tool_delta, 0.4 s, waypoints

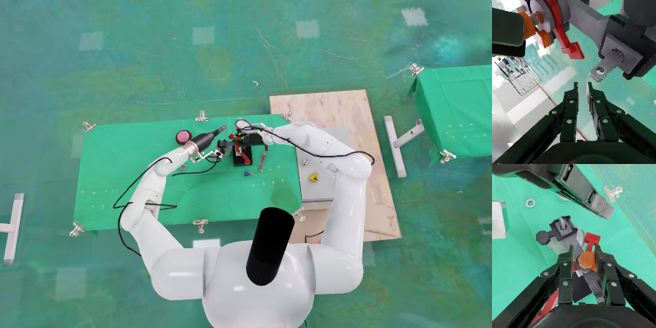R -43 1158 492, -59 76 29, 44 0 90, 28. L -107 1194 562, 52 54 66, -67 74 -8, 12. Camera 1415, 0 95 30, 100 0 0

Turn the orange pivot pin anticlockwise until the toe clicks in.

R499505499484500517499 L500500500500500500499
